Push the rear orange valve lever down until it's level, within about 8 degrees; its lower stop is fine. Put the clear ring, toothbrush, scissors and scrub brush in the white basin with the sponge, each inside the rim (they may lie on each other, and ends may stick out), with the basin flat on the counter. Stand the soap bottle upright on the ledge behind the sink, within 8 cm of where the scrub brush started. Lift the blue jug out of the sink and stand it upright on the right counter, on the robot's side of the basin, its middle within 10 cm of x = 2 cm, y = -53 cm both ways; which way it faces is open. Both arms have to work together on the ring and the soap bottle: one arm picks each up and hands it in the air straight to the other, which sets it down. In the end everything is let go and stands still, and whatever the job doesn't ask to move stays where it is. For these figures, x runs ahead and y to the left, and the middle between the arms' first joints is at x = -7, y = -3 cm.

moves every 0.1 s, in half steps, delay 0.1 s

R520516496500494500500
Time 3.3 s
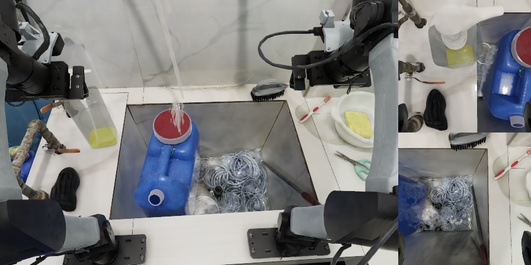C556 R562602350497589546600501505098 L425604345497590544600501505098

R541530489500488500500
R572554482500476500500
R586564475504462500500
R599574470506448500500
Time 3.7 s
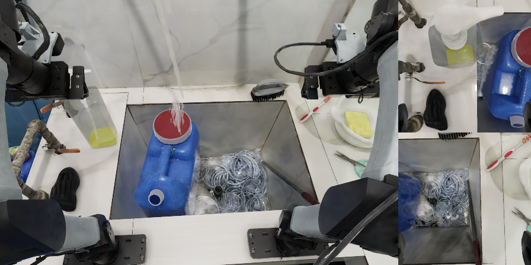C556 R576611347496591542600502505098 L425604345497590544600501505098

R601580472508438501500
R604590476510432501500
R606596478512432501500
R606596476516434499500
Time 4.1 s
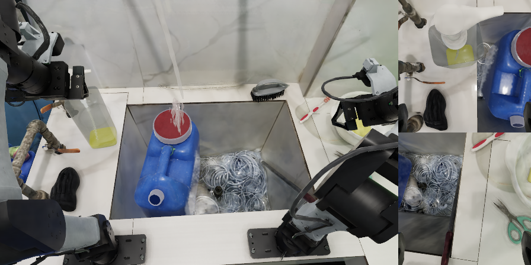C556 R596627340484591538597507525098 L425604345497590544600501505098

R608594475518436497500
R607592472520440496500
R610588475521444494500
R604568482523450490500
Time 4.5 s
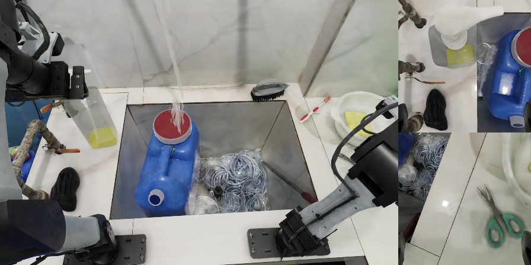C556 R611643333472589535589511544098 L425604345497590544600501505098

R595556486521456490500
R575542490519464489500
R563532493515472491500
R536514499511482493500
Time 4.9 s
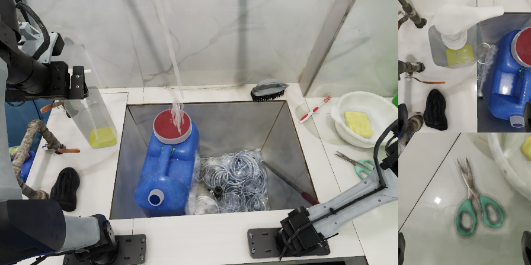C556 R627656329466587535579506561098 L425604345497590544600501505098

R522502504508488495500
R512496505506492495500
R512496505506496496500
R510496505
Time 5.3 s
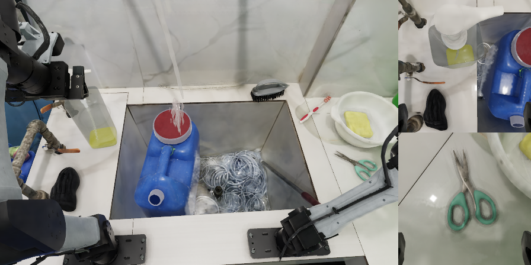C556 R628656329466587536576503565098 L425604345497590544600501505098

R510496505
R508498505
R504500504
hold
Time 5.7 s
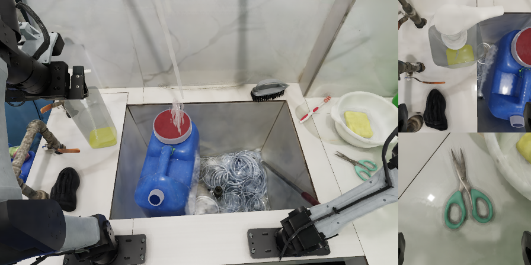C556 R629656329467587536575501566098 L425604345497590544600501505098

hold
hold
hold
hold
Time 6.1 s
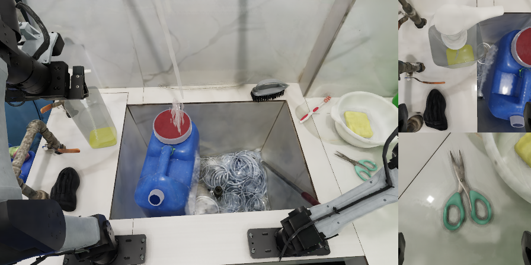C556 R629656330467587537575501566098 L425604345497590544600501505098

hold
R495520510498504502500
R490542521498508502500
R482576519502504506500
R465602511503500516500
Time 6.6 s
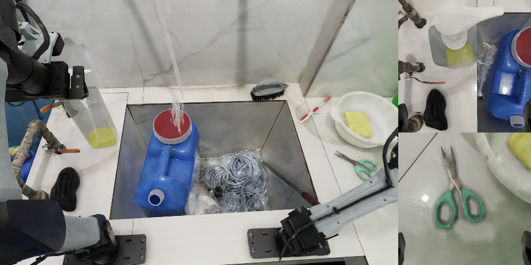C556 R631659331470587539576497564098 L425604345497590544600501505098

R461602511503496516500
R461594515503496514500
R465566515501496508500
R467550515500496506500
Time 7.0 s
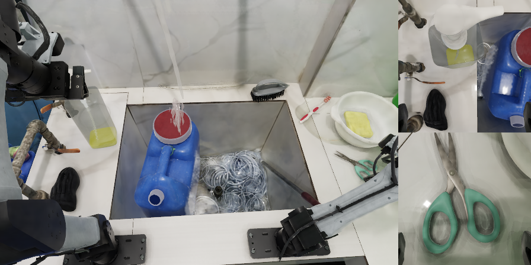C556 R629676333466585541577500564098 L425604345497590544600501505098

R471530510500498506500
R475520506498498506500
R478512502498500506500
R480512502
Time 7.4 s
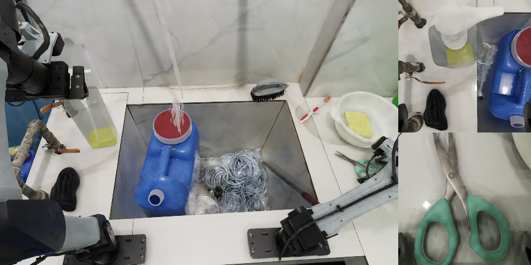C556 R628678334466584541576499565098 L425604345497590544600501505098

R480512502
R480512502
R480510500
R482510501
R484510499
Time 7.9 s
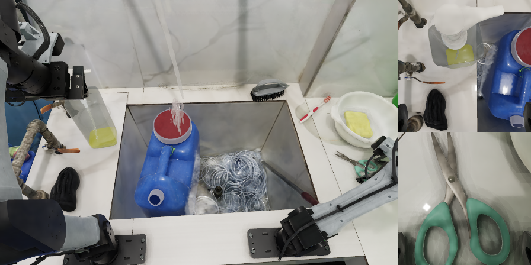C556 R627678334465583543577500564098 L425604345497590544600501505098

R486510497
R486510497
R486510495496496502460
R486510495496496502460
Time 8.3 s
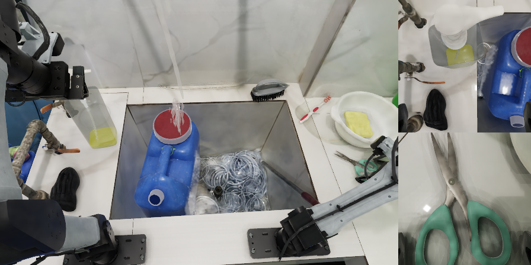C556 R627678335464583543577500564088 L425604345497590544600501505098

R490510495494496500460
R493510491494496500460
R493510491494496500460
R493510491494496500460
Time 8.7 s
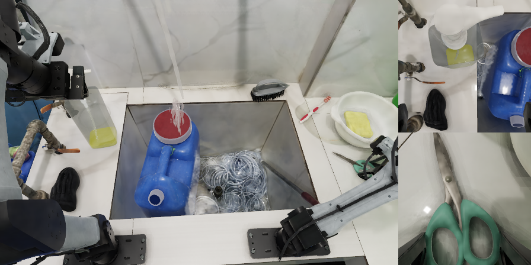C556 R626678335464583543577500564060 L425604345497590544600501505098

R493510491494496500460
R493510491494496500490
R493510491494496500490
R493510491494496500490
R493510493494496500490
R493510493494496500490
R493510493494496500490
R493510493494496500490
R493510493494496500490
R499482486494498500490
R504456480494498500490
R500410472494508498490
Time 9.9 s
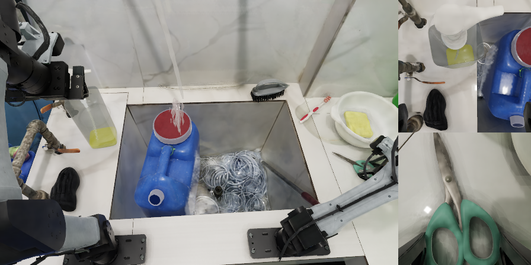C556 R623678333460582541576505564060 L425604345497590544600501505098

R510366471497520490490
R511340489499534482490
R506340502500546480490
R509370537497560486490
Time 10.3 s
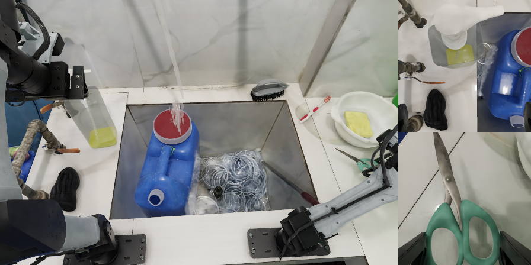C556 R621663331464584541581506559060 L425604345497590544600501505098

R509400561494572496490
R522430600492584499490
R537442619490598501490
R547460620490606499490
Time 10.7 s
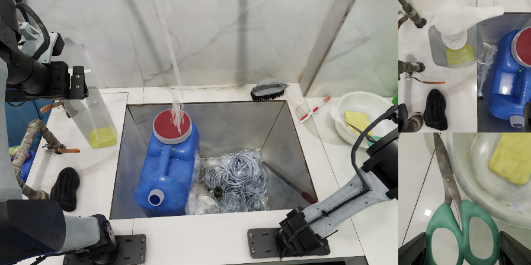C556 R624651343484588545594500533060 L425604345497590544600501505098

R557468617490610495490
R552504582490598497490
R546538552492584499490
R535566517494562502490
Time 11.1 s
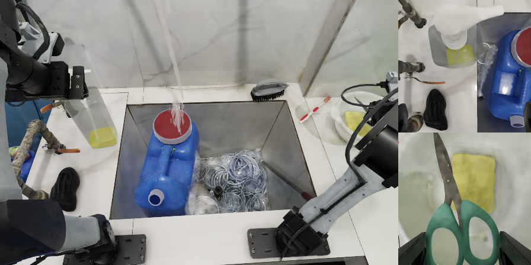C556 R629651363508590543600496491060 L425604345497590544600501505098

R522580496494540502490
R511572487496524504490
R509556491498514502490
R508522497500510500490
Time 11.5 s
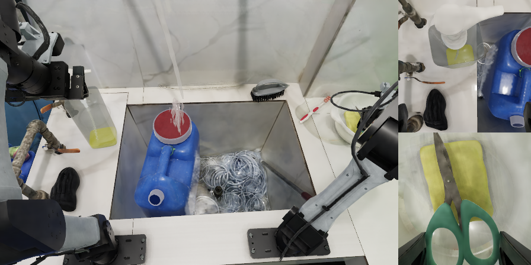C556 R632666363515592538596496472060 L425604345497590544600501505098

R508502499502506498490
R510490501502506498490
R510488503
R510488501
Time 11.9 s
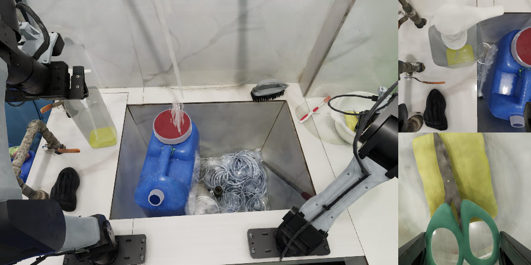C556 R632668363515592537596496471060 L425604345497590544600501505098

R510488501
R508488503502504498514
R508488503502502498508
R508488503502502498506
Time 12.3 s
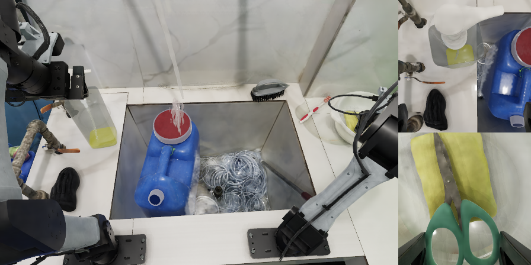C556 R632668363515592537595497470065 L425604345497590544600501505098

R508488503
R508490503
R506490502
R504492502
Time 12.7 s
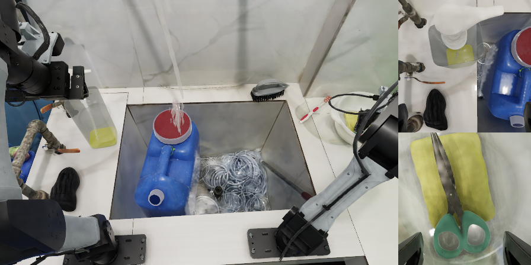C556 R632667363515592537595496470068 L425604345497590544600501505098

R502494502
R502496500
hold
hold
